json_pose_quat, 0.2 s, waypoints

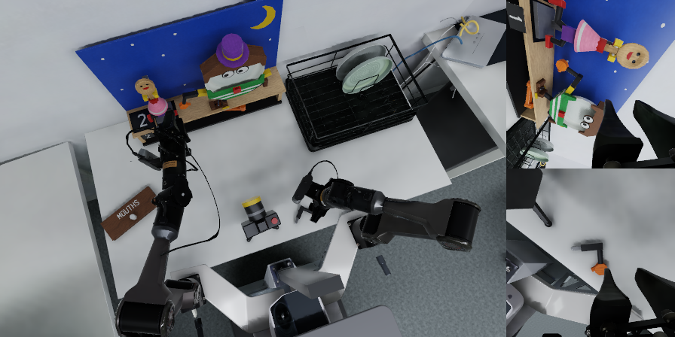R 126 -173 83, 10 3 -99, 69 -72 4, 36. L 424 161 326, 97 -21 -13, 19 27 95, 35. Camera 23 72 1080, 26 -8 -96, -32 -95 0
{"right": {"position": [0.126, -0.173, 0.083], "rotation": [0.002, 0.927, 0.371, 0.051], "gripper": 0.036}, "left": {"position": [0.424, 0.161, 0.326], "rotation": [0.571, 0.507, 0.555, 0.330], "gripper": 0.035}}

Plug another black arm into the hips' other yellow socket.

{"right": {"position": [0.117, -0.155, 0.063], "rotation": [-0.008, 0.912, 0.410, -0.005], "gripper": 0.035}, "left": {"position": [0.387, 0.196, 0.337], "rotation": [0.496, 0.607, 0.459, 0.419]}}
